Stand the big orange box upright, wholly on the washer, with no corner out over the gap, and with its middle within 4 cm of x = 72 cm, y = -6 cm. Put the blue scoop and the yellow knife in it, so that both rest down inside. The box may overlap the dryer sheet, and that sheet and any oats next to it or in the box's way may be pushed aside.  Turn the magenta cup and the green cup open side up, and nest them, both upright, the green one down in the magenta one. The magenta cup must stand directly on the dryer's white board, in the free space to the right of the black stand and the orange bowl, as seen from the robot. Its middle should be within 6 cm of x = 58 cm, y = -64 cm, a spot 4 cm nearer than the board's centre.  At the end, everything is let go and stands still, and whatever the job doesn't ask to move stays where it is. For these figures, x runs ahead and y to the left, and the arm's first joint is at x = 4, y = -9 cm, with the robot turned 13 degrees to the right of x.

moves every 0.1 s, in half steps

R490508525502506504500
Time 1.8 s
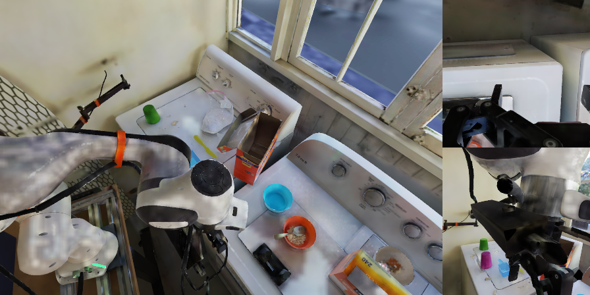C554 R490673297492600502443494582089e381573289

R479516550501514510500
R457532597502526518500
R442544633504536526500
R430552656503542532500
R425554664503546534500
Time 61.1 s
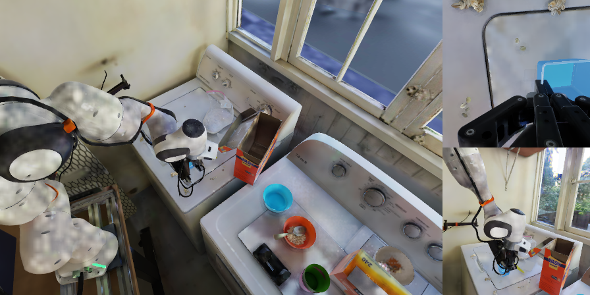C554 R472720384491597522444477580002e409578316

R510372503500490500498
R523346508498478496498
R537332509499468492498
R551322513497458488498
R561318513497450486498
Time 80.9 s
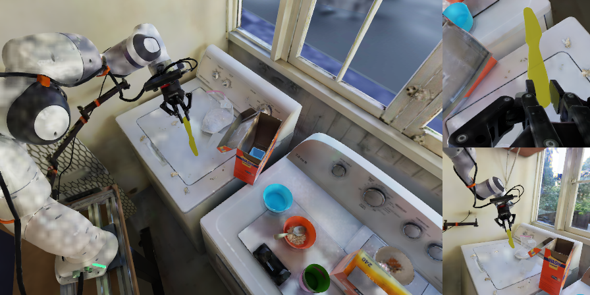C554 R467665400535578449407533486023e398580330

R492326389544560478490
R503326394546564476490
R526332408553574473490
R545338420557582471490
R575362442561592471490
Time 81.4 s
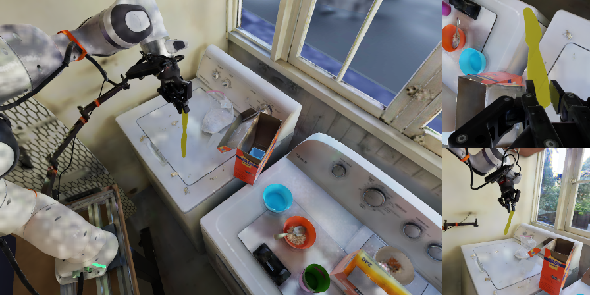C554 R473635383529588462420544542023e391573308

R602380465563596471490
R635416498563596471490
R659444522561596473490
R671476545556590477490
R679496560552586481490
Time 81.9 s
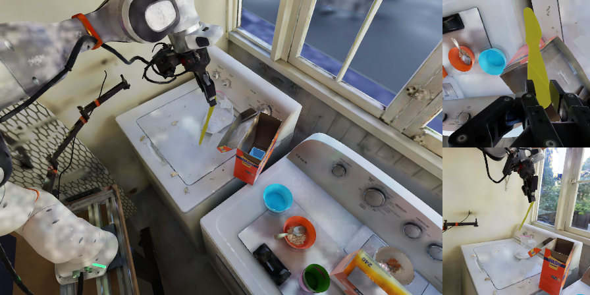C554 R498624381528595484471524593023e395573307

R680512570548578482490
R682520576544574484490
R678522578541570486490
R678522578541568486490
R658518570537558487490
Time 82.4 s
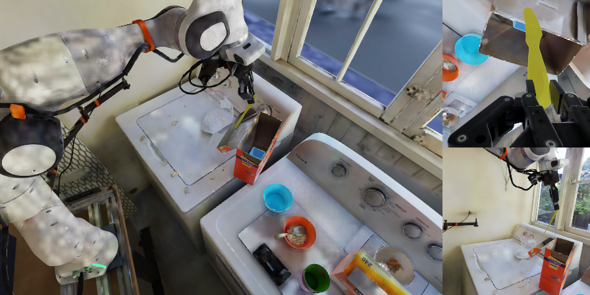C554 R530630391534594498520494598023e410580321

R641514563531550489490
R604504551523536492490
R576496543517524493490
R553490537510516495490
R540488530508510497490
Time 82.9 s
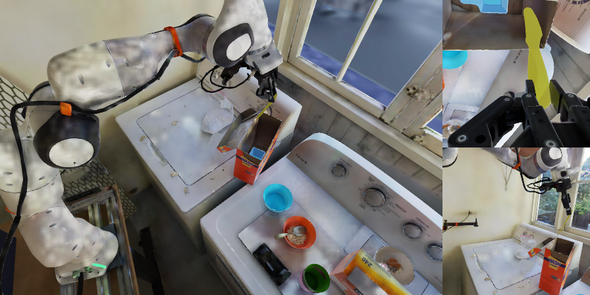C554 R547634397539592503541480589023e421588329

R526486522504506498490
R518486518
R511488513
R505490510
R503490510
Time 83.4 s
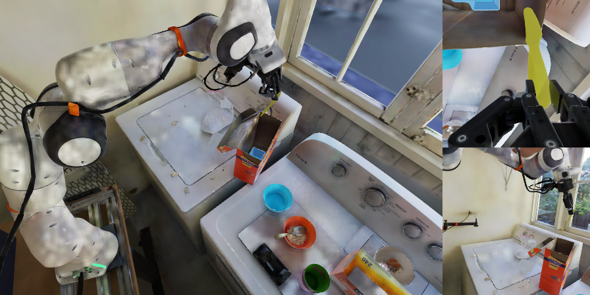C554 R550634398540592504544477587023e423590331

R501490508
R499492506
R498496504
hold
hold
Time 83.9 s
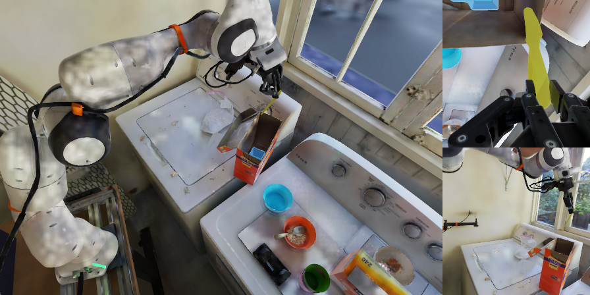C554 R550632399540592503544478587023e424591332

hold
hold
hold
hold
R498524500
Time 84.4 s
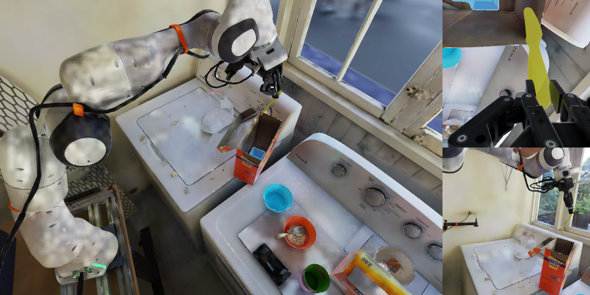C554 R550633399539592503543478588023e425591332

R498548500
R500578500
R502598500
R502608500
R500610498
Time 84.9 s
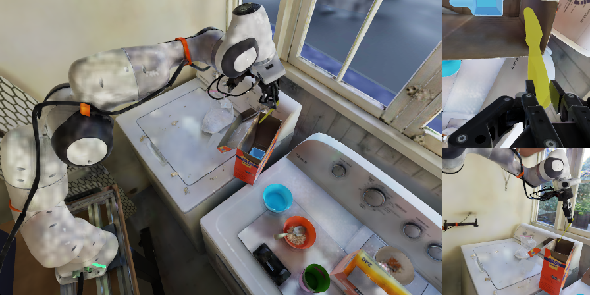C554 R551647400538593503542480588023e425592332

R496608498
R494606497504502496490
R494604497505502494490
R494604497505502494490
R492604497502502496490
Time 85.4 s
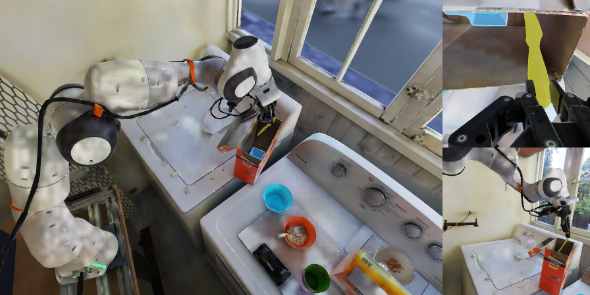C554 R551667400538593504541480589023e426593333

R492604499
R494600499502504496490
R496596500505504494490
R496576500505504494490
R496558500503504494490
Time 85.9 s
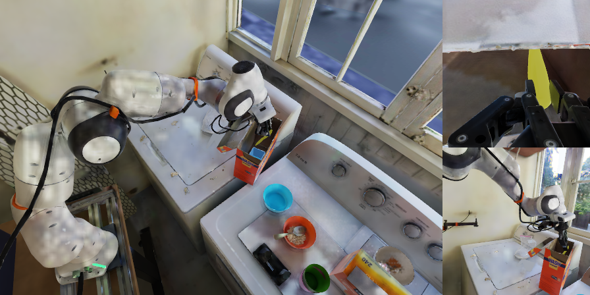C554 R551686399538593504541480589023e429596336

R496538500502504496490
R496524500502504496490
R496512500504504496490
R496506500505504494490
R496502500505504494490
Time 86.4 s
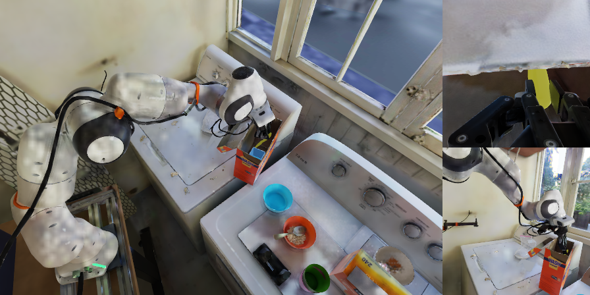C554 R551690400538593504541480589023e430598337

R494502497504504496490
R494502497502504496514
R494502497502504496511
R494500497502502496511
R492498497
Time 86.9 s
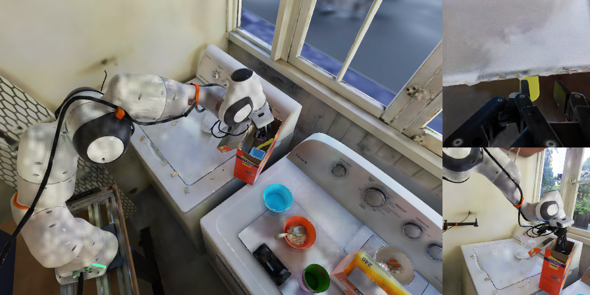C554 R552691400539592505542478588035e429598337

R492494495
R492492495
R494492495
R498494496
R500498496
